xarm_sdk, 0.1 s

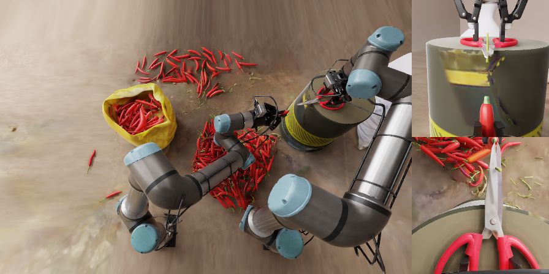R 574 -463 379, 0 0 -100, 96 27 0, 42. L 537 -301 300, 26 -93 -27, -96 -27 1, 14. Camera 144 -4 1131, 32 6 -94, 2 -100 -6
right.set_servo_cartesian([574.0, -463.3, 379.0, -179.8, 0.2, 105.6])
right.set_gripper_position(406)
left.set_servo_cartesian([537.3, -300.9, 299.6, 177.7, -74.6, -71.8])
left.set_gripper_position(134)

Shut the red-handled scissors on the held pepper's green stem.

right.set_servo_cartesian([574.0, -463.3, 376.3, -179.8, 0.1, 105.6])
right.set_gripper_position(521)
left.set_servo_cartesian([553.1, -199.0, 307.7, 172.8, -68.9, -61.6])
left.set_gripper_position(2)
